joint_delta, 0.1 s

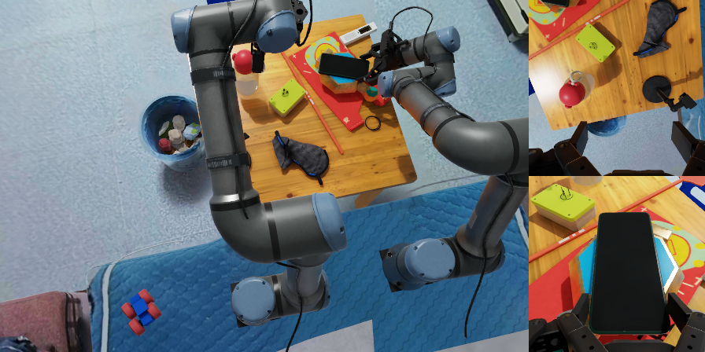R joints -94 -117 -101 -35 131 -65, 660 -254 146, 27 64 -72, 92 -39 0, 83. L joints -92 -105 -51 -113 94 100, 568 114 475, 1 6 -100, -97 23 1, 88. Camera -18 221 1357, 30 -6 -95, -21 -98 0

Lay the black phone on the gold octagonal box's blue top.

R500500500500500500504
